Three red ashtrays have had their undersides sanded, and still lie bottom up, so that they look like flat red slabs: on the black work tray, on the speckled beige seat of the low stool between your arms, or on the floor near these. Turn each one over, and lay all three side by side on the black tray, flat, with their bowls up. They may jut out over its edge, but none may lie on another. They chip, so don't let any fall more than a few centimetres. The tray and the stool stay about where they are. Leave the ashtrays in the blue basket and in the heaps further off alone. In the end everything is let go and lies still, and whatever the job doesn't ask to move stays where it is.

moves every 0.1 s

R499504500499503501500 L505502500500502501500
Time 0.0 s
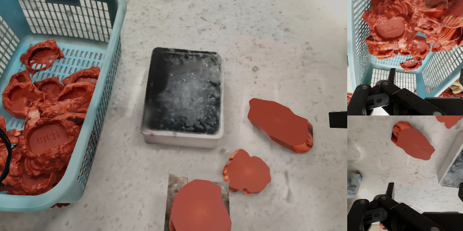C563 R584645324498589546400501493088e577597175 L403640313497587549400500493088e426599163

R499508499498505503500 L510504501499504501500
R497518498495512507500 L525510502498510503500
R496527498493518510500 L538515503497515504500
R494540497490527515500 L557522505496522506500
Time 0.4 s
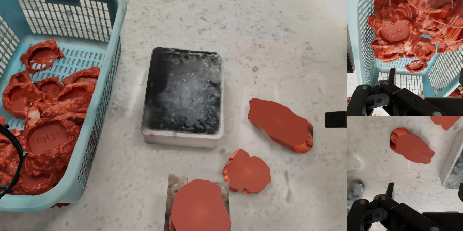C563 R583650323497591542400495504088e577595176 L408643313498588548400498501088e423598164

R493549496488534518500 L569527507495527507500
R493556496486539521500 L579531508495531507500
R493560497486541522500 L583533510495533507500
R493561498485542523500 L585534511494534507500
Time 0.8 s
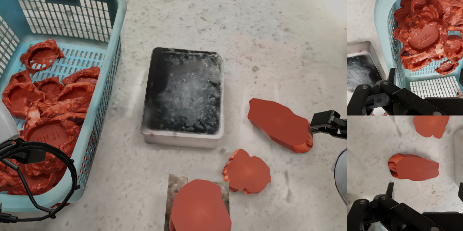C563 R580666321491595530412479541088e572589183 L430651315505590543405491530088e414594168

R493562498485543523500 L584535511494534507500
R492561498484543523500 L584534511493534508500
R492561498484543523500 L584533511493533508500
R492561498484543523500 L585531512493533508500
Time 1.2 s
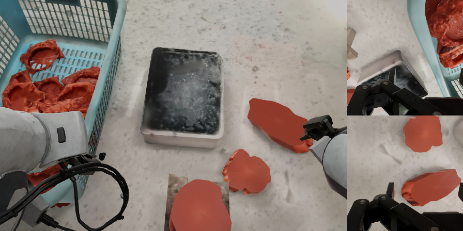C563 R577685319480596520443472577088e571581196 L453662317510593535421486560088e408584183

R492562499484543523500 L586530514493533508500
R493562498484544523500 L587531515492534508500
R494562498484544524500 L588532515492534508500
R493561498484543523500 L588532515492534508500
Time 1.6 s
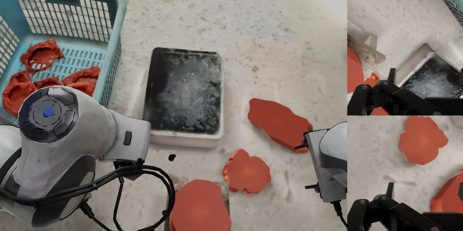C563 R574703318465592517488478597088e574574214 L476671319511596525447485583088e413575204

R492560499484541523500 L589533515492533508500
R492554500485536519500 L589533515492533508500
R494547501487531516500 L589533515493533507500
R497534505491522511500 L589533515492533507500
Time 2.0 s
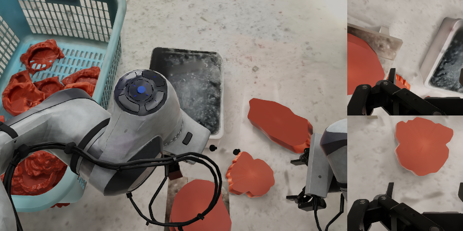C563 R572718315454587518527495596088e579571234 L500681322509598515479487597088e426571226

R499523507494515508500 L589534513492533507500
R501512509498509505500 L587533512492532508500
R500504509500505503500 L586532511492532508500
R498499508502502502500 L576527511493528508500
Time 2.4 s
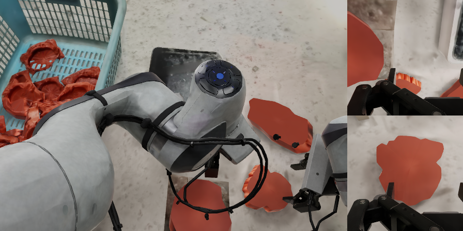C563 R572724315452586518537501593088e579571244 L524691324505600505511494599088e442576245

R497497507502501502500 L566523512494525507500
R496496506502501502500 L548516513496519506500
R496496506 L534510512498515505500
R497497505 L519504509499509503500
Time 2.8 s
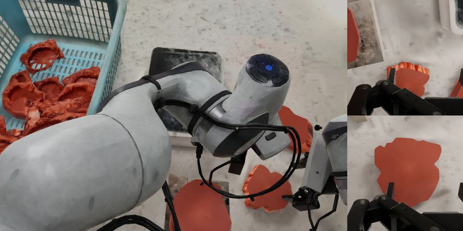C563 R572723316452585519538501593088e579572244 L538698327502600499529500596088e453583256

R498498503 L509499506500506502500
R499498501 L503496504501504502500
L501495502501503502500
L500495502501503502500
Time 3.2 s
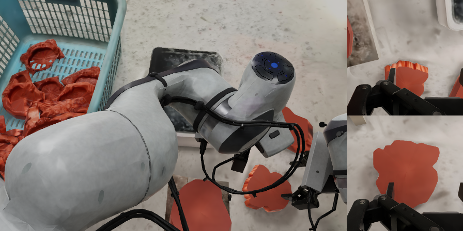C563 R572723317451585520538500593088e580572244 L540698328501600499531500595088e454585257

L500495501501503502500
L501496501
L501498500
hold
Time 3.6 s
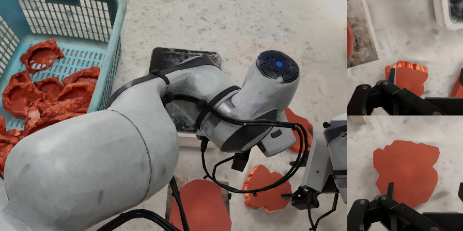C563 R572723317451585520538500593088e580572244 L540697328500600500533500594088e454585257

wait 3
R504499496
R508499491500501500500
R519499480500503500495
R529498469500505500495
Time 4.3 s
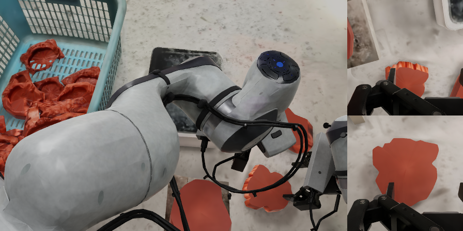C563 R574723316451585520540501592086e580572243 L540697328500600500533500594088e454585257

R533500462500505500493 L502506499
R532500461501505500500 L503512497
R519506470501504500500 L507528492
R507512480 L511542488500501499500
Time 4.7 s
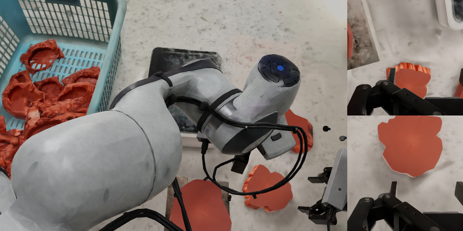C563 R583725308452585524545500589081e582571240 L540701327499600499534501594088e456586259

R498519489 L514555484501501499500
R494524496 L514562482501501499500
R493527497 L512562483
R494528498497498498500 L510558485501499499500
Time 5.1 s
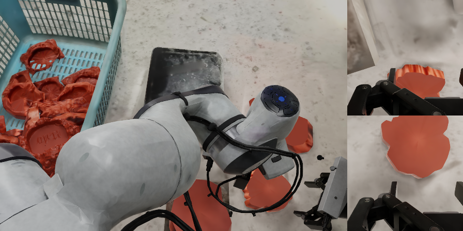C563 R580728306451583527546498589081e582572244 L544718322498600499538502593088e462592263

R496524501496498498500 L506551491
R497521502497499498500 L503546495
R497517502497499499500 L501538499501497498500
R497513501 L501531501502497498500
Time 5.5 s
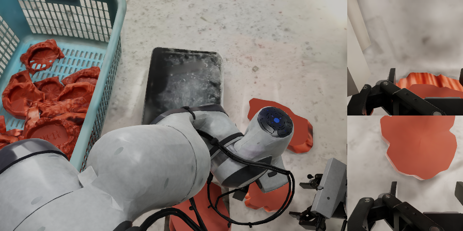C563 R579732307452584526546499589081e582573251 L546732320499600498539502592088e466598267

R498510501 L502521501502497499500
R498508501 L504514502502497499500
R495507502 L507506501502497499500
R492507502 L510503500502497499500
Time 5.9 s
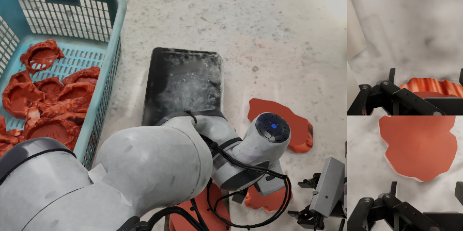C563 R578733308452584526546499589081e581573253 L546737319499600498539502592088e468601268

R490507502 L511503498502496499500
R490507502 L512503498502496499500
R493508501498499498494 L510503499502496499494
R496508500498500498494 L507503500501497499494
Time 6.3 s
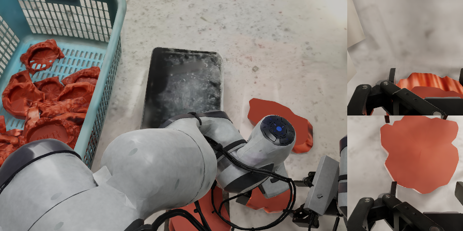C563 R575733308451584526545499589078e580573254 L549737319499600499539501592085e469601268

R498508500498500498484 L505502500501497500484
R498506501498500498490 L505503497501497500490
R498506501498499498490 L505503497501497500491
R497504500e498502507 L506502494
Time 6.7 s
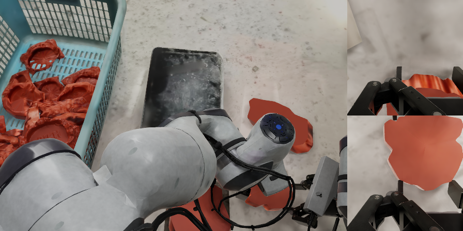C563 R576734308452584526546499589065e580573254 L548737320499600500539501592072e469601268

R497505499 L506501494
R497505499 L506501494
R497505499 L506501494
R497505499 L506501494
R497505499 L506501494
R497504499 L506501495
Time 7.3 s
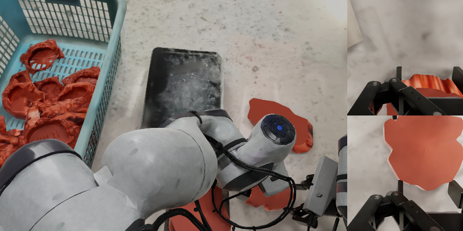C563 R576734308453585525545498589065e580574254 L548737320499600500537501593072e469601268

R496504500 L506501496
R496503500 L505501496
R495502500 L505501496
R495501500 L505501497
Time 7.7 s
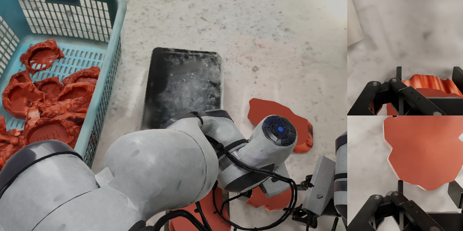C563 R576735308454586524545499589065e580574256 L548737320498600500536500593072e470601268

R495499500 L505501497
R495499500 L505501497
R495498500 L505501497
R495498500 L505501497
R495498500 L505501497
R495498500 L505501497
R495498500 L505501497
R495498500 L505501497
R495498500 L505501497
R495498500 L505501497
R495498500 L505501497
R495498500 L505501497
R495498500 L505501497
R495498500 L505501497
R495498500 L505501497
R495498500 L505501497
R495498500 L505501497
R495498500 L505501497
R495498500 L505501497
R495498500 L505501497
R494498501 L506501497
R493498502 L507501496
R491497502 L509499495
R490496503 L510498495
R490493503 L510496495
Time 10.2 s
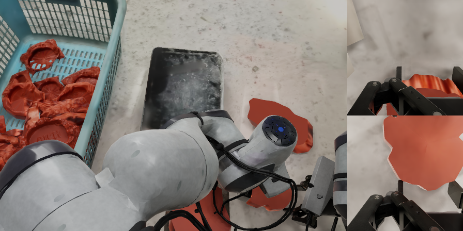C563 R576735308455586524545499589065e580574256 L548737320498600500536500593072e470601268

R490490503 L510493495
R490488507500499503500 L509491498500499498500
R489486511500498503500 L508489501500498498500
R488485518500495503500 L506488506500495498500
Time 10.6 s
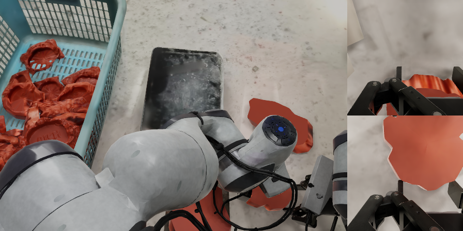C563 R576735309455586523544499590065e579574256 L548737320498600500535500594072e470601268

R487485525500493503500 L505488511500493498500
R486486530501491503500 L504488515499492498500
R485488532501490503500 L503489517499491498500
R485491533500490504500 L503491518499490497500
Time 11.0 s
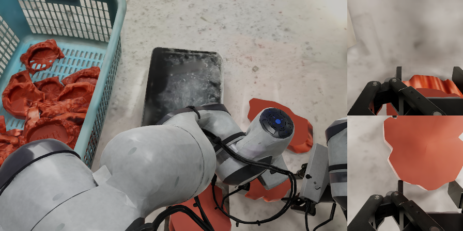C563 R575733315454586521539498592065e579574257 L546736324497600501529500596072e469602268

R486494533499489504500 L504492517498490497500
R487495530499490504500 L506494516498490496500
R489496527498491503500 L508495514498491496500
R491496520498493502500 L511495509497493496500
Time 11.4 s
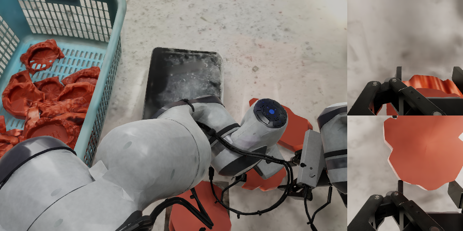C563 R573733324451586517530498596065e578576262 L543736331496600502520498598072e468602270

R492495515498494502500 L512495506497495496500
R492494509498496502500 L513494502497497496500
R493493505499497503500 L514494499497498496500
R493493503499498503500 L515493498497499496500
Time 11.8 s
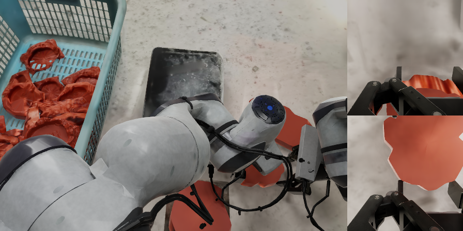C563 R572733326451586515527499596065e577577265 L542736332496600502517499598072e469603270

R493492502499498503500 L515493497497499496500
R493492502499498503500 L515493497498499496500
R494492502499498503500 L515493497498499496500
R493492502499498503500 L515493497498499496500
R493492502499498503500 L515493497498499496500
R493492502499498503500 L515493497498499496500
R493492502499498503500 L515493497498499496500
R493492502499498503500 L515493497498499496500
R493492502499498503500 L515493497498499496500
R493492502499498503500 L515493497498499496500
R493491503499498503500 L516493497498499496500
R492491503499498503500 L516492498498499496500
R491486506499498503500 L516487500498498496500
R490482508499497503500 L515483502498498496500
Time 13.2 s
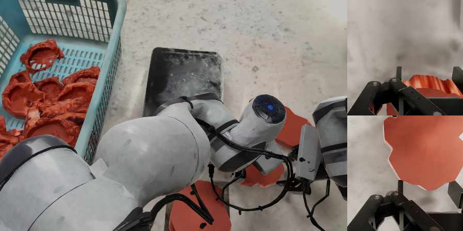C563 R572733326451586515527499596065e577577265 L542736332496600502517499599072e469603270

R489474513499497503500 L514475506498497495500
R487466516499496503500 L512469509498497495500
R485459519500496503500 L510462511498497495500
R484453519501496504500 L509456512498497495500
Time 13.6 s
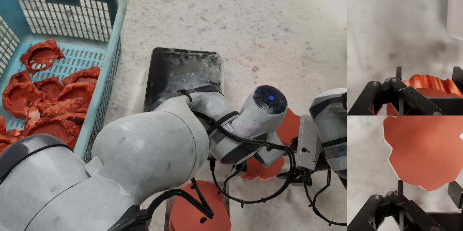C563 R572729331452587512524500597065e577576263 L542731336495600502514499599072e467602271

R483450519501496504500 L508453512497497495500
R484449517501497504500 L509452511497497495500
R484450516500497504500 L509454510497498494500
R484452516500497503500 L509456510497498494500
